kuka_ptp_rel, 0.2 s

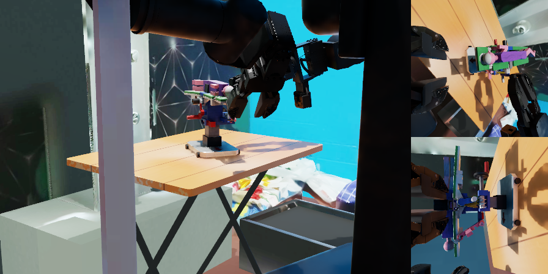R joints -63 -63 114 -105 131 28 -9, 349 -43 176, 28 92 -29, -96 29 0, 22. L joints -29 62 -107 -146 51 6 71, 177 69 131, 64 -29 -71, -42 -91 0, 35. Camera -696 858 311, 78 -60 -20, -61 -79 0

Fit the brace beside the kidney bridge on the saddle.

R: PTP_REL {A1 0.13, A2 0.45, A3 -0.14, A4 0.19, A5 -0.04, A6 -0.15, A7 0.20}
R: GRIP(0.0)
L: GRIP(36.5)
